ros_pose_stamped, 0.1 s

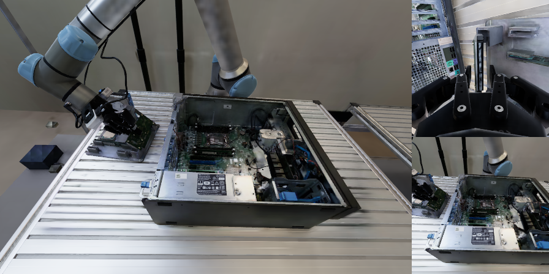R 336 -344 70, 2 67 -74, -14 -73 -67, 34. Camera 756 -118 497, -70 6 -72, 1 100 7
pose: {position: {x: 0.3357, y: -0.3435, z: 0.0698}, orientation: {x: -0.931, y: 0.069, z: 0.014, w: 0.359}}
gripper: {position: 0.0338}

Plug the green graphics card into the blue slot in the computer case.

pose: {position: {x: 0.3361, y: -0.3432, z: 0.0706}, orientation: {x: -0.931, y: 0.069, z: 0.012, w: 0.358}}
gripper: {position: 0.0309}
